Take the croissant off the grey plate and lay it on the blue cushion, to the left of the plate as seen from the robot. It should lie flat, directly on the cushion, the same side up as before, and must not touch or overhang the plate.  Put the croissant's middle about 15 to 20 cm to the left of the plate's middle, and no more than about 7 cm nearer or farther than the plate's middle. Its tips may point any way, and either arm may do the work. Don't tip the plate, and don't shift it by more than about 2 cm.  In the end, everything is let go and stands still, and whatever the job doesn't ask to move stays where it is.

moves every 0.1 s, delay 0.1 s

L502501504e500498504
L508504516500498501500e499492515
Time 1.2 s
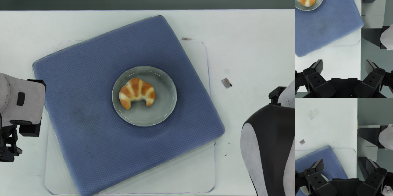C569 R566680303498600499498499400085e563624184 L441678306498600503496503400085e438623188

L518509534500496501500e499485533
L530515549499495502500e499480550
L539521557499494502500e501480561
L548528560500493501500e504485567
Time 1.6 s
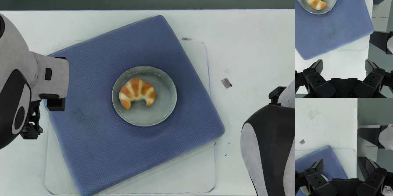C569 R566680303498600499498499400085e563624184 L450683320496600502502502400085e438619200

L555536559500493500500e507491570
L561543554500493499500e511497571
L563546547499493498500e513503568
L560545537499494497500e514508560
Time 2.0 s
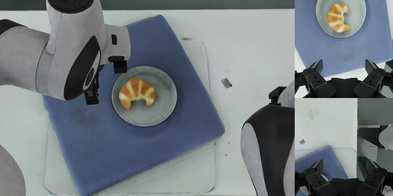C569 R566680303498600499498499400085e563624184 L479703345497600501514502401085e443616231

L552541528499495497500e513511550
L541532519500496498500e511510536
L524518510500497499500e507507520
L507504504e502502507
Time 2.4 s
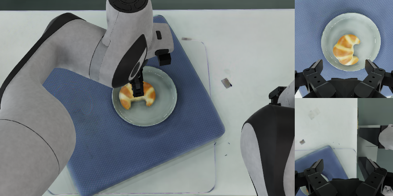C569 R566680303498600499498499400085e563624184 L498718352500600500520500402085e448619247

L498498501
L498498500
hold
hold
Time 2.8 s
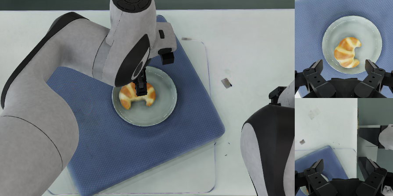C569 R566680303498600499498499400085e563624184 L497717353500600500520500402085e449620248

hold
hold
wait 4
L500515500499502500500
L500530499499503500500
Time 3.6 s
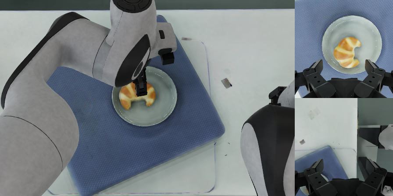C569 R566680303498600499498499400085e563624184 L497718352500600500519500402085e449620249

L501530500
L500527500501502499500
L500526500501503500500
L500525500
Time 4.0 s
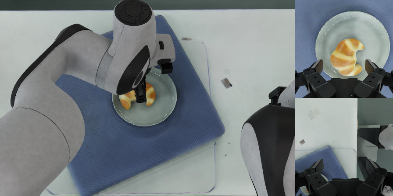C569 R566680303498600499498499400085e563624184 L497731352500600499516499401085e450622253

L501521501
L500512501
L499508500
L500507501
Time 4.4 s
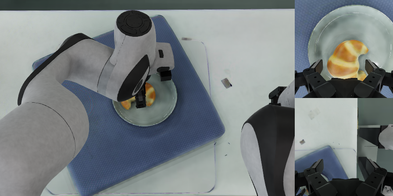C569 R566680303498600499498499400085e563624184 L497738352500600499515499401085e450623256

L500502501500500500460
L500501501500500500460
L500501500500500500460
L500500501500500500460
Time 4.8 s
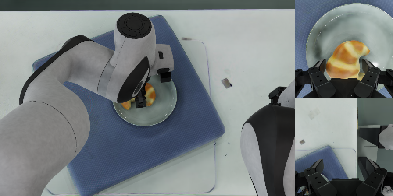C569 R566680303498600499498499400085e563624184 L497739352500600499515499401064e450623256

L500500501500500500460
L500500501500500500460
L500490500500500500460
L500480500500500500460
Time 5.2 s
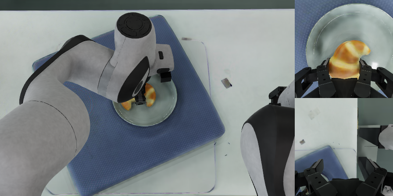C569 R566680303498600499498499400085e563624184 L497738352500600499515499401052e450623255

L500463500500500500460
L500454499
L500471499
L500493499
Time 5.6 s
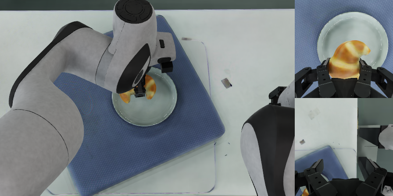C569 R566680303498600499498499400085e563624184 L497722352499600500515500401046e449621251

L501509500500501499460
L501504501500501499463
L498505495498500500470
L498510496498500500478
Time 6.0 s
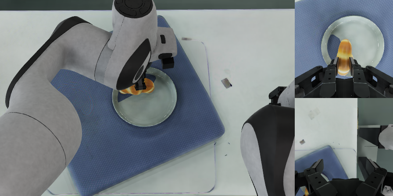C569 R566680303498600499498499400085e563624184 L498720354500600501514501401018e449620250

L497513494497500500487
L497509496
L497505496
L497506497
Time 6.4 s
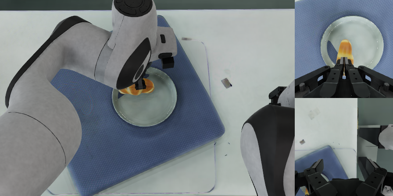C569 R566680303498600499498499400085e563624184 L498721353501600500514500401001e449620250

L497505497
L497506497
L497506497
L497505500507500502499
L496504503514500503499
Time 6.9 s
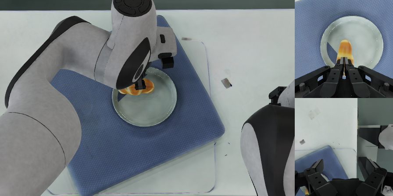C569 R566680303498600499498499400085e563624184 L498721354500600503514503401001e449620248

L496505505514499503499
L495505508509499502499
L494504516505500502499
L493504516504500502499
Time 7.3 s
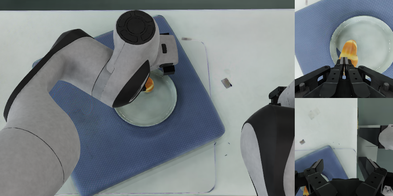C569 R566680303498600499498499400085e563624184 L497720358498598520514520403001e448619245

L494496512
L495487509502499501499
L498477504502500501540
L500471499502500501540
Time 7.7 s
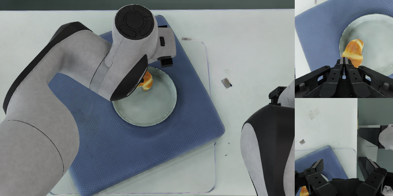C569 R566680303498600499498499400085e563624184 L496716363497597524514524404004e448619246

L500482496500500501540
L500495498500500500540
L500503500499500499540
L500501500500500499540
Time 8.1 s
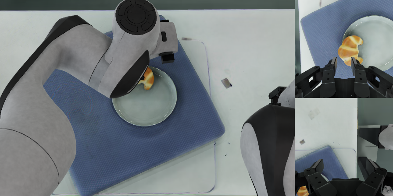C569 R566680303498600499498499400085e563624184 L496713362497597524514524404038e448618244

L499497500500500500540
L500497499500500500538
L499498499500500500530
L500498499500500500521
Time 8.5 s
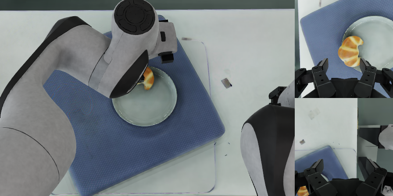C569 R566680303498600499498499400085e563624184 L496712362497597524514524404073e448619244

L500498499500500500512
L500498499
L500498499
L500498499
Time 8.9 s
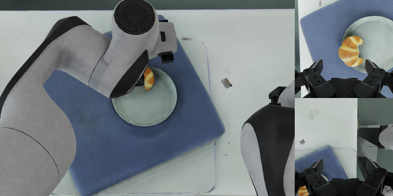C569 R566680303498600499498499400085e563624184 L496712362497597524514524404085e448619244

L499498499
hold
hold
hold
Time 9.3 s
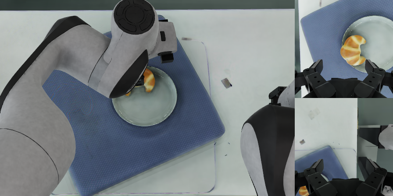C569 R566680303498600499498499400085e563624184 L496712362497597524514524404085e448619244

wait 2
L503514498500499502500
L506527496500498503500
L506536498500497503500
L503532502501497502500
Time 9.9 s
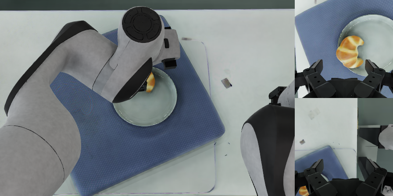C569 R566680303498600499498499400085e563624184 L498721360493597523516524404085e449619246

L499517504
L500514505
L499514505
L498518505
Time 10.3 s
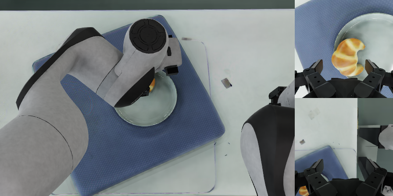C569 R566680303498600499498499400085e563624184 L497728361492597523517524404085e450621251

L499515505
L500506503
L500505503
L500506503
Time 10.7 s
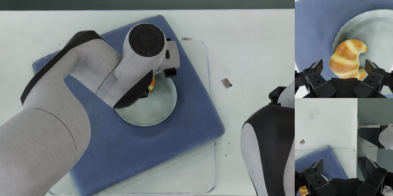C569 R566680303498600499498499400085e563624184 L497732362492597523517524404085e450622254

L500509504
L499508504
L499505503
L500504503
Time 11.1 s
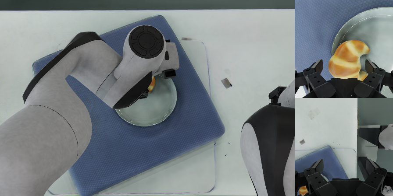C569 R566680303498600499498499400085e563624184 L496735363492597523517524404085e451623255

L500504502
L500504502500500501460
L500502502500500501460
L501500502500500500460
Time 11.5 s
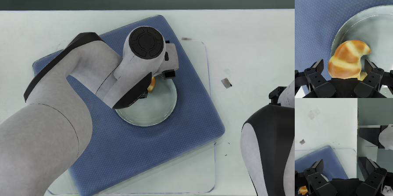C569 R566680303498600499498499400085e563624184 L496737363491597523516524404073e451623256

L501500502501500500460
L501501501500500500460
L500501501500500500460
L500501501500499500460
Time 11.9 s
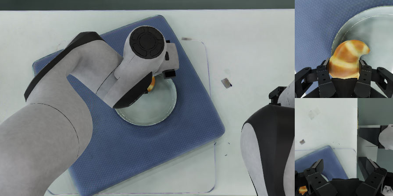C569 R566680303498600499498499400085e563624184 L496736363491597523516525404052e451623256

L500501501500499500460
L501501501500500500460
hold
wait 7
L500490500497500499490
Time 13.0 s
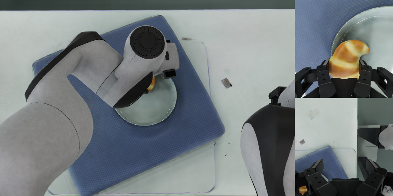C569 R566680303498600499498499400085e563624184 L497737363491597523516525404052e451623256

L500480499494500497490
L487465494492500496490
L475459488492500497490
L467474485493500497490
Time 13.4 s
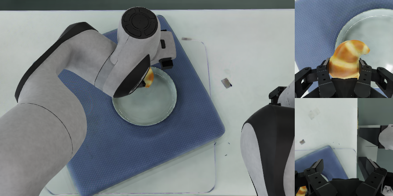C569 R566680303498600499498499400085e563624184 L491725362495599514518515403052e449622253

L469491486495500497490
L468504487495500497490
L481500492
L481496492498500499490
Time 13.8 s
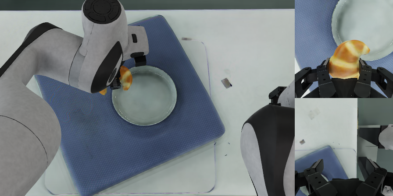C569 R566680303498600499498499400085e563624184 L480723358498600507518508402052e446619247

L477499488496500499490
L464501486495500497490
L477498493497500497490
L484506493
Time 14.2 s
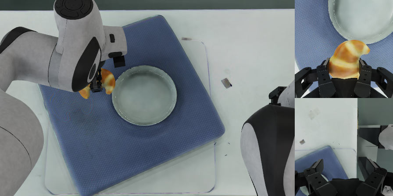C569 R566680303498600499498499400085e563624184 L468723355500600502519502402052e443618244

L483515490
L473519490
L481510494
L497509497
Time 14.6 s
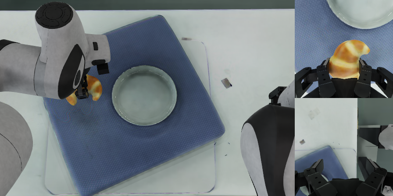C569 R566680303498600499498499400085e563624184 L459729352500600501519501402052e442618244

L502513498
L498518499
L497514500
L499508500
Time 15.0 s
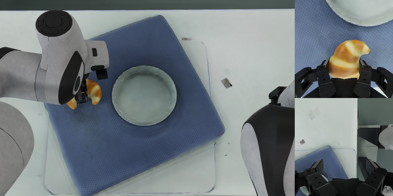C569 R566680303498600499498499400085e563624184 L459734352500600501519501402052e442618245

L499506499
L499507499
L498508499
L498507499
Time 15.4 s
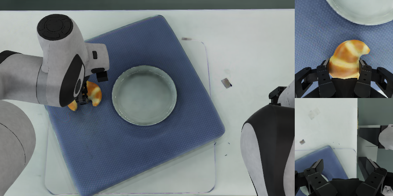C569 R566680303498600499498499400085e563624184 L459737352500600501518501402052e442619247

L498507500
L499503500
hold
hold
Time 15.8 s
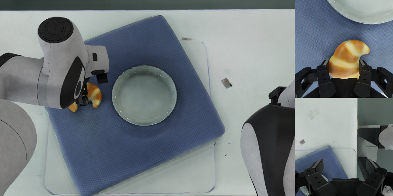C569 R566680303498600499498499400085e563624184 L459739352500600501518501402052e442619248

hold
L499501499500500500533
L499501499500500500533
L499501499500500500533
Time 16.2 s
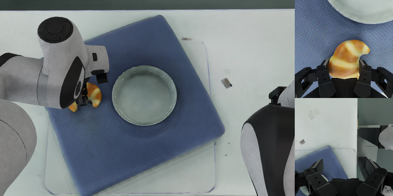C569 R566680303498600499498499400085e563624184 L459739352500600501519501402059e442619248

L500500500501500500526
L500500500501500500518
L500500499500500500509
L500487499
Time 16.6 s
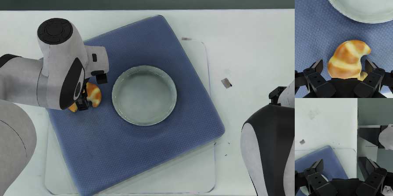C569 R566680303498600499498499400085e563624184 L459740352500600502519502402085e442619247

L500474499
L500454498
L501446497
L501442498
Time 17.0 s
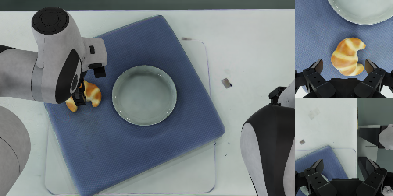C569 R566680303498600499498499400085e563624184 L459723351500600503519503402085e442617241

L501444498
L501469498
L501493498
L501508499
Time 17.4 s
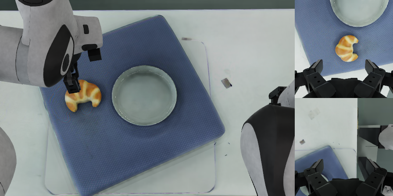C569 R566680303498600499498499400085e563624184 L459708351500600502519502402085e441616234

L501503501
L501497500
L501498499
hold
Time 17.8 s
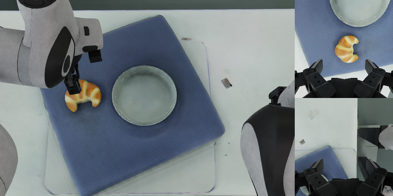C569 R566680303498600499498499400085e563624184 L459709351500600502519502402085e441616235

hold
hold
hold
hold
hold
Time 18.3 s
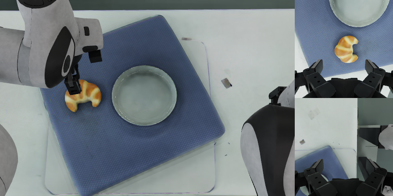C569 R566680303498600499498499400085e563624184 L459709351500600502519502402085e441616235

hold
hold
hold
hold
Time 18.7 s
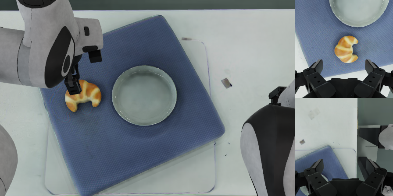C569 R566680303498600499498499400085e563624184 L459709351500600502519502402085e441616235

hold
hold
hold
hold
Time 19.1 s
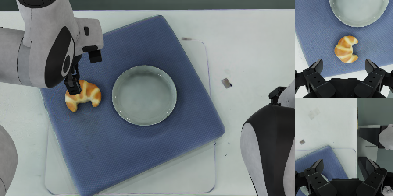C569 R566680303498600499498499400085e563624184 L459709351500600502519502402085e441616235

done
